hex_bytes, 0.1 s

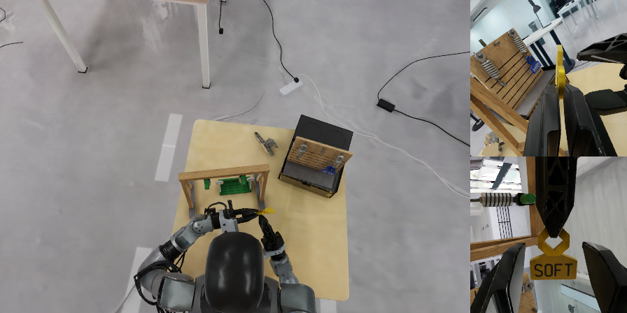R 104 896 202, -40 -51 77, 10 -85 -51, 44. L 81 886 217, 98 -1 19, 17 53 -83, 5. Camera 1073, 2 91 42, 100 -2 0

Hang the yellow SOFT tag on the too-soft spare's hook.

7FD7FF82580080080076A800800800800800800FFF
